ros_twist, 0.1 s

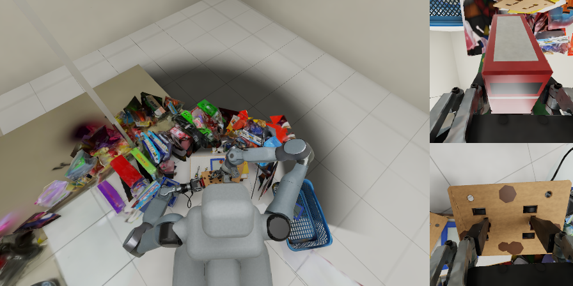R 351 28 307, -14 45 -88, -25 85 47, 62. L 348 74 271, 27 -96 -9, 96 27 0, 50. Camera -85 35 1647, 47 -1 -88, -3 -100 -1

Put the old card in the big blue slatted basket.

right_twist: {linear: {x: 0.033, y: -0.072, z: 0.119}, angular: {x: 0.00, y: 0.00, z: 0.00}}
right_gripper: {position: 0.057}
left_twist: {linear: {x: 0.000, y: 0.000, z: 0.000}, angular: {x: 0.00, y: 0.00, z: 0.00}}
left_gripper: {position: 0.009}
